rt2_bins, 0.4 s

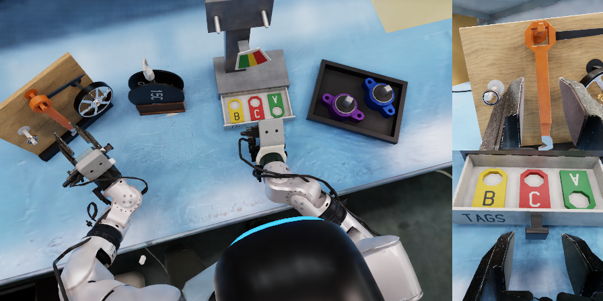R 301 -98 23, 81 -8 -58, -10 -100 1, 41. L 350 297 141, 82 48 31, 53 -84 -10, 28. Camera 80 40 720, 27 -6 -96, -23 -97 0

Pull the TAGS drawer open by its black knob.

0 133 128 141 127 124 128 108 128 128 128 128 128 128 166
